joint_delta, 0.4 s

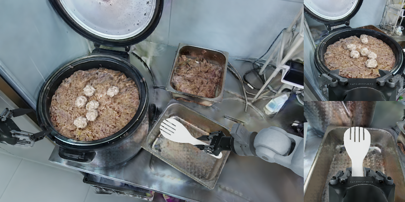R joints -143 -19 76 118 66 -18 -13, 405 -153 107, 32 58 -75, 87 -49 -1, 31. L joints 154 -23 -123 -112 -63 32 52, 405 363 336, 59 -57 -57, -70 -72 0, 102. Camera 95 34 951, 51 -1 -86, -2 -100 0

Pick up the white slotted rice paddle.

R510519504518508490512469 L500510497506501503505500
